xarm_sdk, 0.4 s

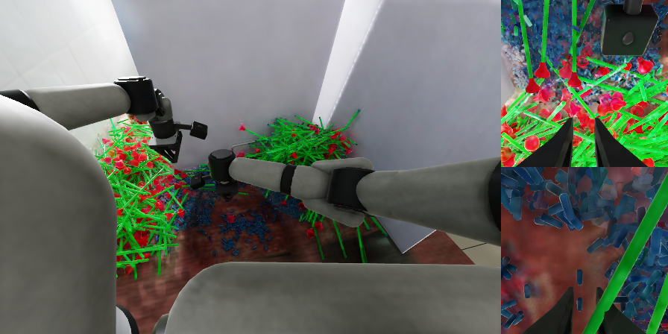R 476 137 26, 1 1 -100, 99 12 1, 17. L 496 285 185, -1 0 -100, -99 -13 1, 16. Base. Camera 61 59 594, 70 0 -72, 1 -100 0
right.set_servo_cartesian([475.7, 136.7, 26.2, 179.5, -0.5, 96.8])
right.set_gripper_position(161)
left.set_servo_cartesian([495.6, 285.4, 185.4, 179.4, 0.1, -82.6])
left.set_gripper_position(151)
base.move(0.0, 0.0, 0.0)

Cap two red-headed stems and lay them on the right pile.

right.set_servo_cartesian([474.1, 133.3, 18.5, 179.8, -0.4, 96.7])
right.set_gripper_position(154)
left.set_servo_cartesian([495.4, 285.5, 185.3, 179.4, 0.1, -82.6])
left.set_gripper_position(155)
base.move(-0.2, -0.3, 0.0)
